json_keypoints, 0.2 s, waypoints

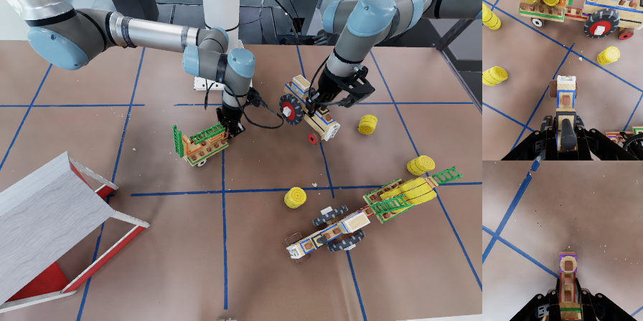R 374 10 31, 12 -15 -98, 79 61 1, 31. L 380 307 170, 0 0 -100, 49 -87 0, 32. Camera 803 5 700, -42 7 -90, 6 100 5
{"right": {"points": [358.7, 27.7, 148.5, 353.3, -6.2, 30.7, 394.0, 25.4, 31.0]}, "left": {"points": [380.4, 306.5, 290.5, 393.1, 283.7, 170.5, 367.7, 329.5, 170.5]}}

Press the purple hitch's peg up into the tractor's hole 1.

{"right": {"points": [358.8, 24.6, 148.8, 356.4, -7.1, 31.0, 391.2, 19.8, 31.2]}, "left": {"points": [380.6, 306.6, 290.5, 390.9, 288.2, 170.5, 370.3, 325.2, 170.5]}}
